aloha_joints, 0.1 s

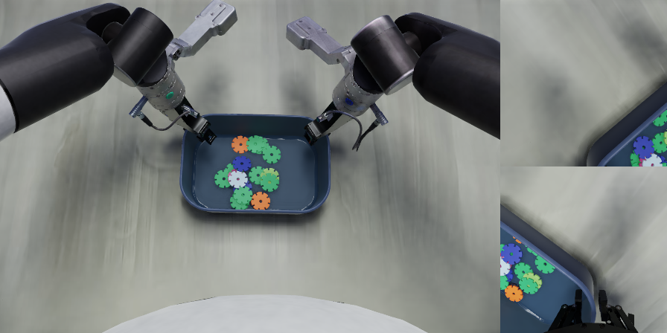R joints 93 31 -119 -75 120 57 -7, 459 -118 49, -3 21 -98, 53 -82 -19, 21. L joints -93 21 120 -68 -120 57 3, 465 93 48, -4 -20 -98, -57 -80 19, 22. Camera 145 -1 860, 30 0 -95, 0 -100 0
[-1.616, 0.371, 2.101, -1.189, -2.086, 1.002, 0.046, 0.31, 1.629, 0.537, -2.079, -1.303, 2.092, 0.990, -0.122, 0.30]

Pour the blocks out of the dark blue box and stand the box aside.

[-1.616, 0.374, 2.101, -1.191, -2.084, 1.002, 0.045, 0.00, 1.629, 0.537, -2.079, -1.303, 2.091, 0.990, -0.123, 0.00]
